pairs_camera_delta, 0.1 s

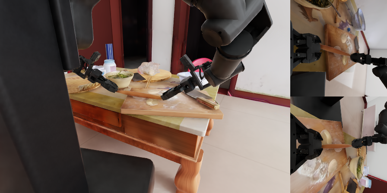R 98 -1 785, -76 41 50, 37 -37 86, 0. L -174 -43 886, 82 55 14, -11 40 -91, 0. Camera 363, 0 -92 -39

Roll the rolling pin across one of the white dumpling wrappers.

R: position x=-6 y=+8 z=-15 rotation rx=-0.5 ry=-0.2 rz=-0.1 | L: position x=-9 y=+10 z=-13 rotation rx=-0.4 ry=-0.2 rz=+0.7
